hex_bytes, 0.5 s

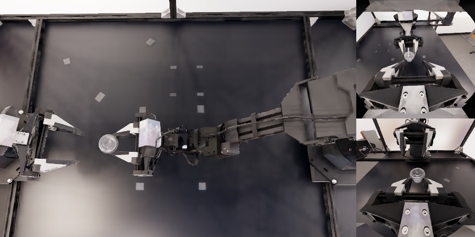R -176 700 129, -97 23 1, 1 0 100, 32. L -248 648 113, 91 40 -9, -9 -1 -100, 60. Camera 787, -2 96 27, 100 2 0

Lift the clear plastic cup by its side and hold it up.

7FB7FD7FE800800800A26800800800800800800000
